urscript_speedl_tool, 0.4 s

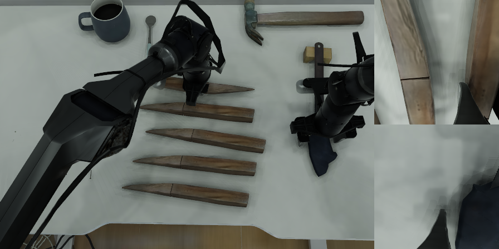R 258 826 335, 0 100 -1, 100 0 8, 70. L -1 815 465, 6 99 12, 19 -13 97, 27. Camera 842, -3 91 41, 100 3 0

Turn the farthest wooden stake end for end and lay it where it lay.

speedl(in_tool([0.001, -0.001, 0.000, 0.00, 0.00, 0.00]), a=5) # right
rq_move(87) # right
speedl(in_tool([-0.001, 0.002, 0.000, -0.01, 0.00, 0.01]), a=5) # left
rq_move(255) # left
